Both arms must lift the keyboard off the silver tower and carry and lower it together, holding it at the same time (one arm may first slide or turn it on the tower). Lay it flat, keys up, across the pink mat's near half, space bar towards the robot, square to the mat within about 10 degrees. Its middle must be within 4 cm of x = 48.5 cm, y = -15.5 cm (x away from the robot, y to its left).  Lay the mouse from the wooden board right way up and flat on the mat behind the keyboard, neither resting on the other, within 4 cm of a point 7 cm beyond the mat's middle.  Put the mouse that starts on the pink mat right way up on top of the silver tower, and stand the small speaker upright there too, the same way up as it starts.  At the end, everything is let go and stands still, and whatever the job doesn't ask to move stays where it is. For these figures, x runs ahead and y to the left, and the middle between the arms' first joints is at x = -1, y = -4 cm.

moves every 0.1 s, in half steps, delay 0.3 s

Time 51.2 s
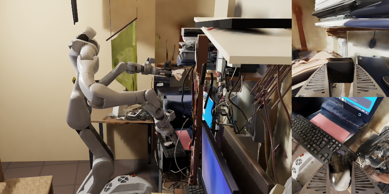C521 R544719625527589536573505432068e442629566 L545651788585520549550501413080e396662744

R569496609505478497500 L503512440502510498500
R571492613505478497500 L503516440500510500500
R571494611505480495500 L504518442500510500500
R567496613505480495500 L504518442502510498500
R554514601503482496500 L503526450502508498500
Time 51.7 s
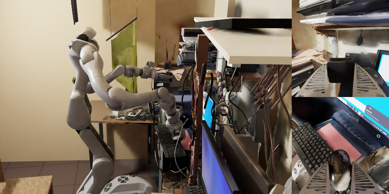C521 R556722647521589541584505446068e460636580 L547654772589519541542501409080e391662743

R549528592503484496500 L504534460
R532548569502490498500 L503538478
R521560552 L501538490
R508552529 L500526498
R503536519 L500514500
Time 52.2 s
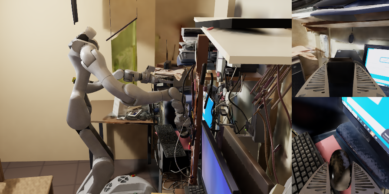C521 R571728671517588545591504459068e474637601 L548662758592519535536501407080e388661742

R503522508 L500506502
R501516504 L500504502
R502510502
R500506502
hold
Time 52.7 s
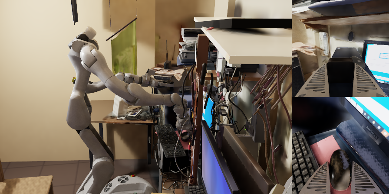C521 R572736675516587546591505459068e476639609 L548666758592519535536501407080e386661741

hold
hold
hold
hold
hold
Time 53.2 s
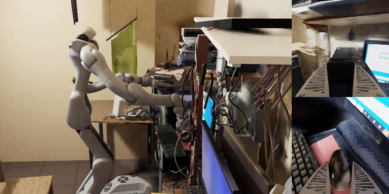C521 R572737675516587546591505459068e476639610 L548666758592519535536501407080e386661741

hold
hold
R500500500500500500521 L500500500500502500524
R500500500500500500520 L500500500500502500524
R500500500500500500513 L500500500500500500515
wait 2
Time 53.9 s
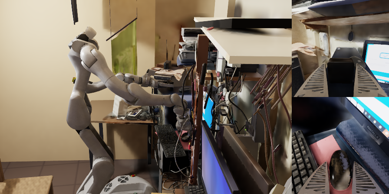C521 R572737675516587546591504460085e476639610 L548666758592519535536502407100e386661742

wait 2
R497482493 L483490493
R494464487 L467480489
R491448477 L448478484
R492444475 L444480484
R491448477 L447486486
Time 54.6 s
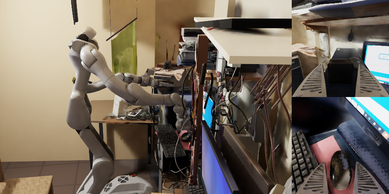C521 R571734675517587546592503460087e476638607 L545663757592518535536501407102e383660741

R494470485 L469496493
R494476489 L475498494
R493474491 L473494494
R495472489 L473494494
R495476489 L479498495
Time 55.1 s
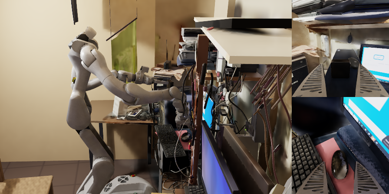C521 R570724671517588545592503460087e475636599 L535658754592518535536501407102e375658740

R497480492 L482500495
R499484494 L484500496
R499484496 L486500498
R498484498 L488500498
R501484496 L488502498
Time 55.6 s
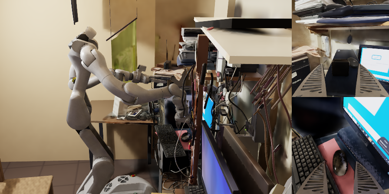C521 R569719669516588545592503460087e475635596 L531656752592518535536501407102e371656740

R501484496 L488502498
R500484498 L490502499
R502488500 L494502499
R502492500 L498504500
R502494500 L498504500
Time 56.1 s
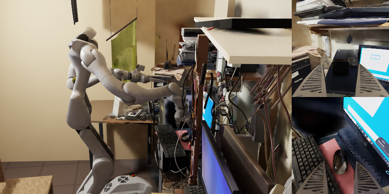C521 R568717668516588545592504460087e475634595 L529655752592518535536501407102e369655740

R502494500 L498504502
R502494500 L498504502
R502496500
hold
hold
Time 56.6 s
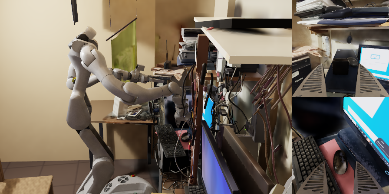C521 R568717668516588545592504460087e475634595 L528655752592519535536501407102e368655740

hold
hold
hold
hold
hold
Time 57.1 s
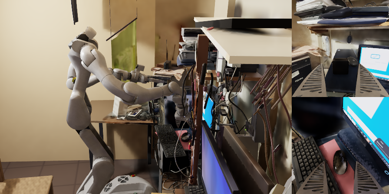C521 R569716668516588546591504460087e475634595 L528655752592519535536501407102e368655740

hold
hold
hold
hold
hold
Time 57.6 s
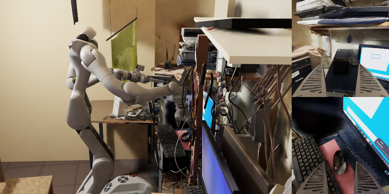C521 R569716668516588546591504460087e475634595 L528655752592519535536501407102e368655740

hold
hold
hold
hold
hold
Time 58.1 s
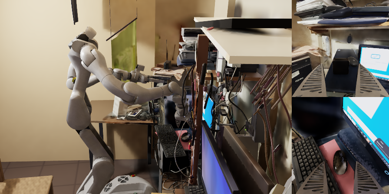C521 R569716668516588546591504460087e475634595 L528655752592519535536501407102e368655740

done
